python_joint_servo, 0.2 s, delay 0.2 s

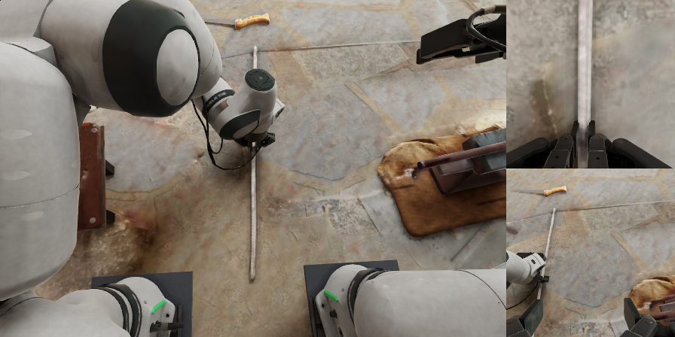R joints -2 -64 -10 -163 -6 127 -7, 349 -313 550, 48 1 -88, -1 -100 -1, 89. L joints -17 54 -12 -112 34 163 -54, 466 -49 13, 0 0 -100, -6 -100 0, 14. Camera 65 3 861, 36 -5 -93, -6 -100 3
right.servo_j([-0.039, -1.115, -0.180, -2.837, -0.098, 2.216, -0.117])
right.gripper.move(0.089)
left.servo_j([-0.297, 0.951, -0.205, -1.959, 0.598, 2.839, -0.939])
left.gripper.move(0.014)

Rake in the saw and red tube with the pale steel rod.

left.servo_j([-0.270, 0.937, -0.238, -1.955, 0.577, 2.795, -0.910])
left.gripper.move(0.000)
